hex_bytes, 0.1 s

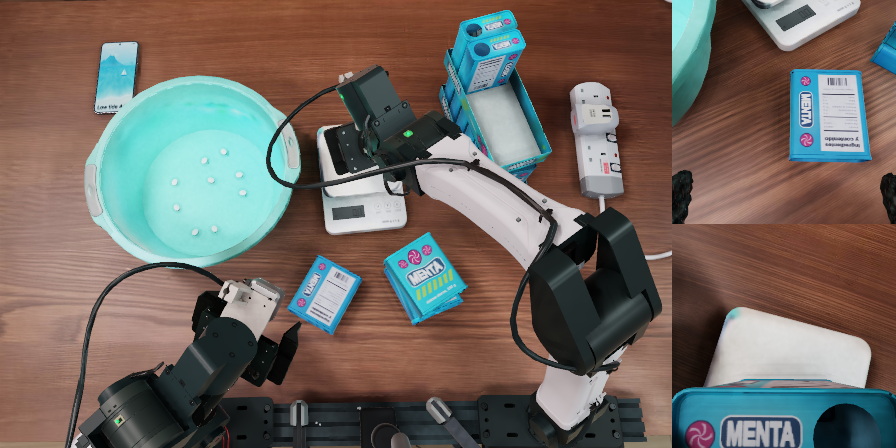R 29 788 391, -20 84 51, 93 0 36, 80. L -108 765 117, 34 71 62, 88 0 -48, 88. Camera 903, -2 95 30, 100 2 0

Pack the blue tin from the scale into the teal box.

85385272A7F27FA8078FF800800800800800800000
